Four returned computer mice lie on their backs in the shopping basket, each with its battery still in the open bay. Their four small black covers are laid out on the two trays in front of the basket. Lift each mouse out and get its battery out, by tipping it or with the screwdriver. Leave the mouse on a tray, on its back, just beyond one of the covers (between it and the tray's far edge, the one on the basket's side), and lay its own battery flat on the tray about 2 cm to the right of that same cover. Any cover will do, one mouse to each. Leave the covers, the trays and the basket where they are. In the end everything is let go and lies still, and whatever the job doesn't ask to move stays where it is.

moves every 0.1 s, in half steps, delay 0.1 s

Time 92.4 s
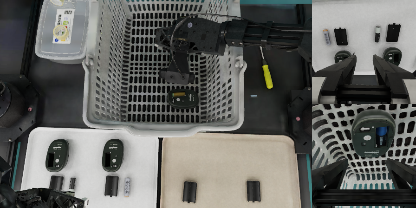C575 R516688340508595530402503517061 L444659234500600498400500508025

R500484500
R499490502
R499494502
hold
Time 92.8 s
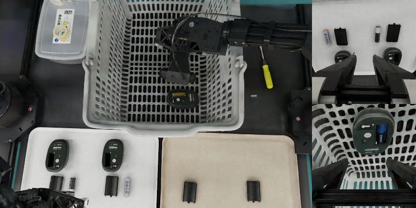C575 R516686340507595530401502517061 L444659234500600498400500508025

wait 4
R498506499
R495512496
R495526492500502500500
R492538488498504499500
R493542480
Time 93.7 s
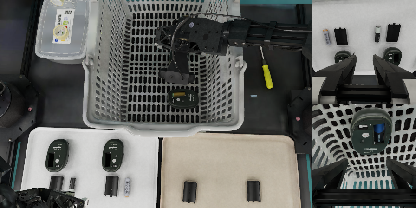C575 R515687340505595531402499519061 L444659234500600498400500508025

R494544476
R496536473
R495530468
R498524471
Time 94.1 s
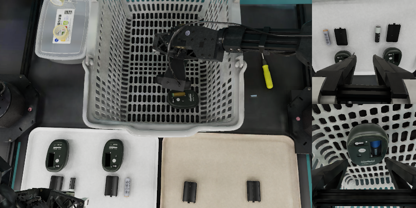C575 R514690336505595530402499520061 L444659234500600498400500508025

R499522476
R503522486
R503520493
R504518495
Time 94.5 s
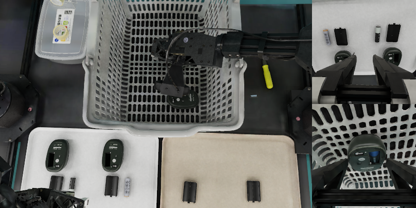C575 R513691334505595530402499519061 L444659234500600498400500508025

R504518495
R506518496
R504520495
R503516497
R503510497
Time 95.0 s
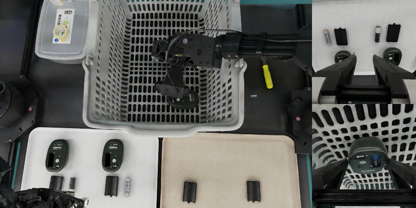C575 R513692333507595530402501519061 L444659234500600498400500508025

hold
hold
hold
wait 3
R500498500500500500460
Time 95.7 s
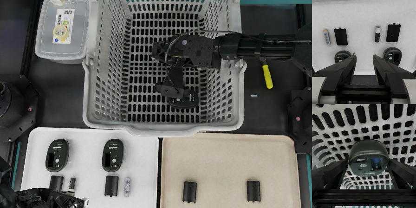C575 R514693333507595530402501519061 L444659234500600498400500508025

R500500500500500500460
R499498502500500500460
R502500501500500500460
R500498500500500500460
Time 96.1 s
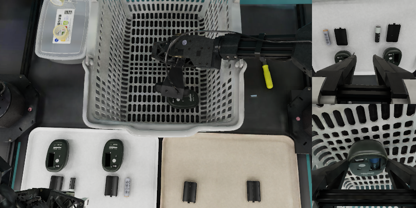C575 R514693333507595530402501519057 L444659234500600498400500508025

R499492502
R499482502
R498456499
R493426497
R488386482495500509490
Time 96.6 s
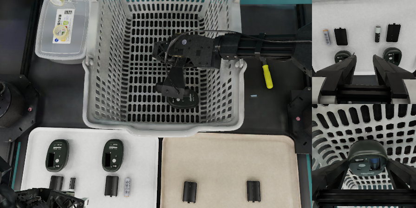C575 R515690332510595529402505520057 L444659234500600498400500508025

R484356470489500511490
R486338454483500511490
R488326444480500512490
R488320437479500511490
